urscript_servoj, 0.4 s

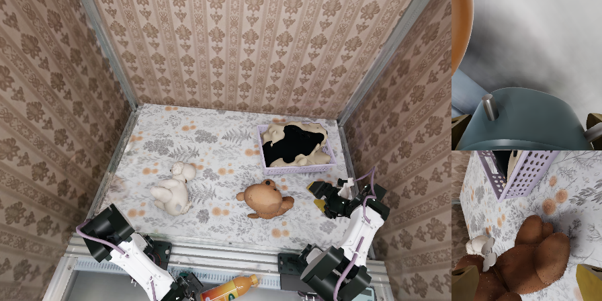R joints -39 62 48 -68 -52 0, 219 -314 178, 55 55 -63, -32 -56 -76, 75. L joints -127 87 43 -46 -1 2, -135 130 23, -1 1 -100, -76 65 1, 86. Camera -115 -4 962, 54 3 -84, 9 -100 1
servoj([-0.6750, 1.0857, 0.8386, -1.1804, -0.8991, -0.0005]) # right
rq_move(60) # right
servoj([-2.2176, 1.5172, 0.7430, -0.8030, -0.0103, 0.0364]) # left
rq_move(30) # left

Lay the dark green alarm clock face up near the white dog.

servoj([-0.5723, 0.8613, 0.8935, -1.1587, -0.8603, -0.0107]) # right
rq_move(58) # right
servoj([-2.2208, 1.4243, 0.8932, -1.0471, -0.0089, 0.0412]) # left
rq_move(135) # left
